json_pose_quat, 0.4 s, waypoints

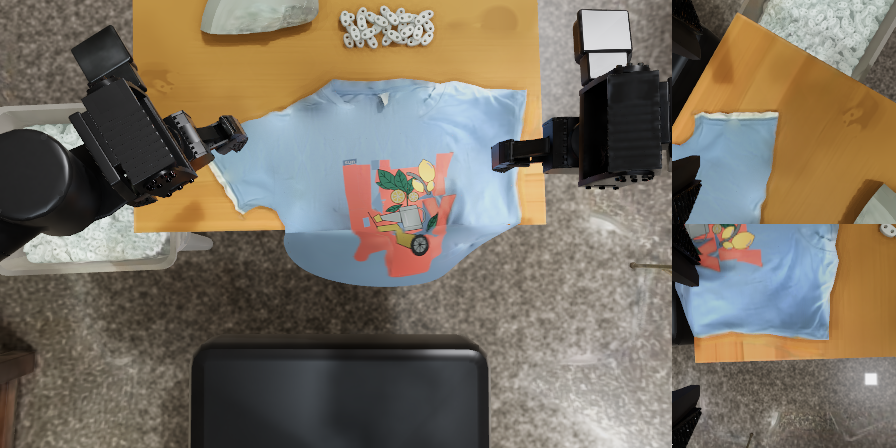R 414 -261 109, 0 0 -100, -2 -100 0, 82. L 411 182 109, 0 1 -100, 52 -86 -1, 82. Camera 307 -5 907, 4 1 -100, -1 -100 -1
{"right": {"position": [0.414, -0.261, 0.109], "rotation": [0.001, -1.000, 0.011, 0.002], "gripper": 0.082}, "left": {"position": [0.411, 0.182, 0.109], "rotation": [0.003, -0.963, -0.268, 0.001], "gripper": 0.082}}

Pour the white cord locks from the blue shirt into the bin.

{"right": {"position": [0.412, -0.262, 0.117], "rotation": [0.003, -1.000, 0.008, -0.002]}, "left": {"position": [0.411, 0.183, 0.119], "rotation": [0.000, -0.964, -0.267, -0.002]}}
